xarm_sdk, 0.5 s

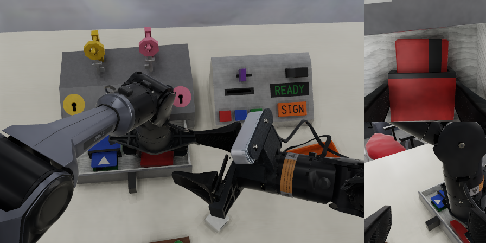R 269 12 197, 38 87 -32, 88 -45 -16, 75. L 376 72 26, 13 -1 -99, -5 -100 0, 62. Camera -16 37 729, 55 -2 -84, -4 -100 0
right.set_servo_cartesian([268.7, 11.6, 197.1, -153.7, -69.2, 38.3])
right.set_gripper_position(639)
left.set_servo_cartesian([375.5, 72.0, 25.9, 179.8, -7.6, -2.6])
left.set_gripper_position(533)

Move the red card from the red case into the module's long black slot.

right.set_servo_cartesian([262.7, 2.7, 194.4, -161.4, -69.8, 47.7])
right.set_gripper_position(646)
left.set_servo_cartesian([366.9, 69.1, 83.8, 179.1, -9.5, -8.7])
left.set_gripper_position(185)
